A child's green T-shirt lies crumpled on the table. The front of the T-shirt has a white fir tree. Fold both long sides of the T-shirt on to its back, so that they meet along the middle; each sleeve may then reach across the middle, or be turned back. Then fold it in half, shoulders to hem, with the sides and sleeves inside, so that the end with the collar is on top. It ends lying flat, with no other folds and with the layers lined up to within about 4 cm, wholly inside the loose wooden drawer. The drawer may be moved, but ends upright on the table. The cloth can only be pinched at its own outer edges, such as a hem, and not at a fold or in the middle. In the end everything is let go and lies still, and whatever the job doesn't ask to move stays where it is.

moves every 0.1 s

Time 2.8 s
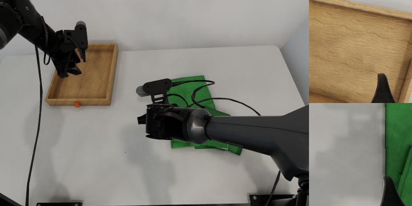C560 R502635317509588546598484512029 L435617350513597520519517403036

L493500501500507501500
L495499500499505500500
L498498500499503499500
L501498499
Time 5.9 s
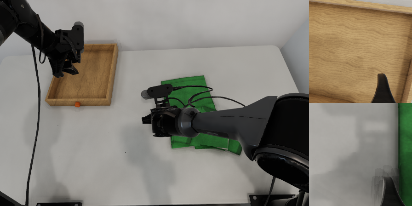C560 R503650324508588547598485512029 L433617350514597518514516402036

R502504500
R501502500
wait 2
R500503500
R500506500
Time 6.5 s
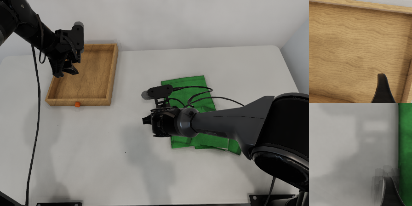C560 R504652324509588546598484512029 L433617350514597518514516402036

R500508500
R500507500
R500504500
R501502500
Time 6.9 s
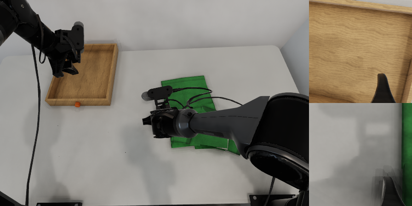C560 R504653324509588547598484512029 L433617350514597518514516402036

R501502499
R501502499
R501502499
R501502499
R501502499
R501502499
R501502499
R501502499
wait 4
R500501499499500499472
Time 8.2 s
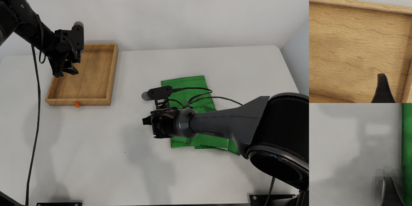C560 R504653325509588547598484512022 L433617350514597518514516402036

R501501499499501499472
R500501499500500499486
R500501499500501500488
R500501499499501500488
R500501499499500499488
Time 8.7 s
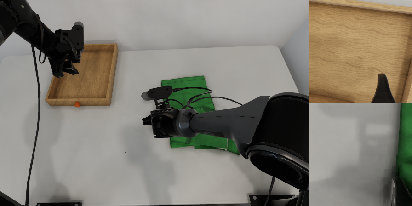C560 R503653325508588547598485512013 L433617350514597518514516402036

hold
hold
hold
hold
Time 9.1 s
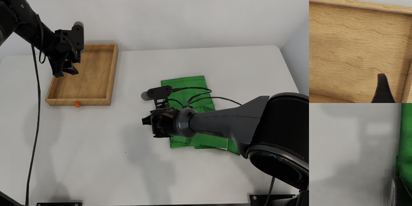C560 R503653325508588546598485512013 L433617350514597518514516402036

hold
hold
R508482500500501503490
R515464500500501507490
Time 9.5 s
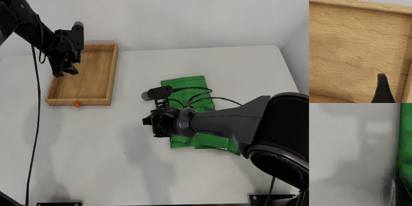C560 R505652324509589545598485512013 L433617350514597518514516402036

R520449501500500510490
R518436506501500512490
R518433508502499511490
R521434508503499509490
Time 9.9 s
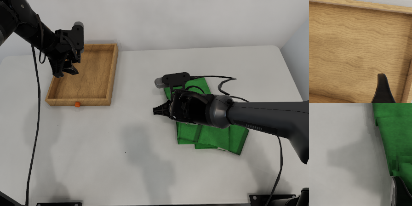C560 R512636324501591542599495510013 L433617350514597518514516402036

R527436507503499506490
R531438506503499503490
R533439506503499502490
R533437507503499502490
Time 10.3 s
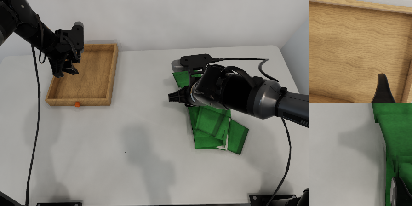C560 R522621325499591541599496510013 L433617350514597518514516402036

R531434508504499503490
R531433508505499503490
R531433508505499503490
R532433507505499502490
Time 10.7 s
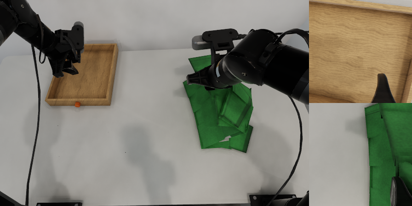C560 R532605327498592539599498511013 L433617350514597518514516402036

R533433506505499503490
R533433505506499503490
R523449503506500503490
R513466501506500502490
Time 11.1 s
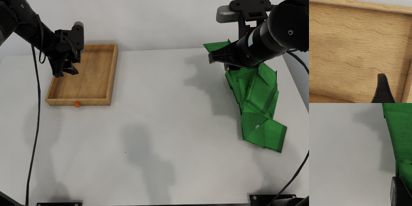C560 R540591328496592539599499511013 L433617350514597518514516402036

R506477501506500502490
R504480502506500502490
R504480502506500502490
R504480502506500501490
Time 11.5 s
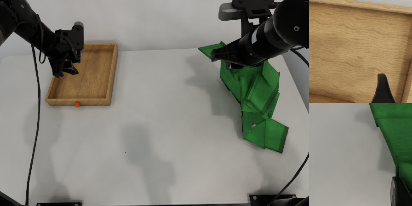C560 R541589328495592540599500512013 L433617350514597518514516402036

R503484502505500501490
R503490501504500500490
R503495501
R502498501
